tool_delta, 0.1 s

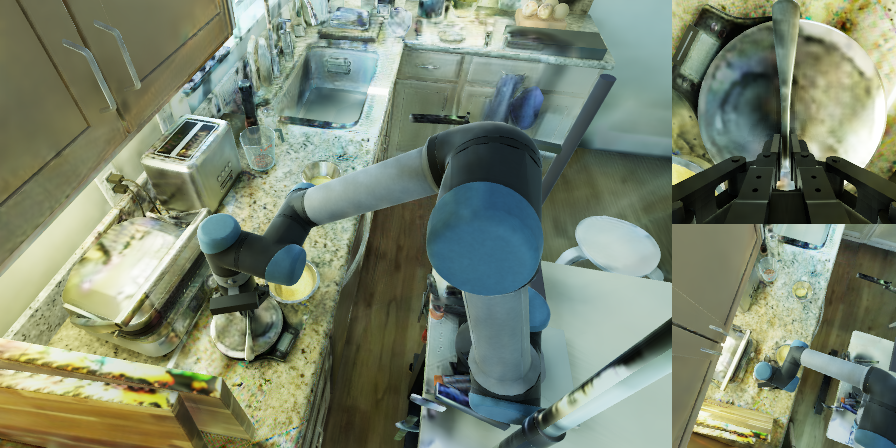R -211 814 442, 0 100 0, -99 0 -17, 7. Camera 873, 0 75 66, 100 0 0

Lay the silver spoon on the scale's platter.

R500500500500500500495
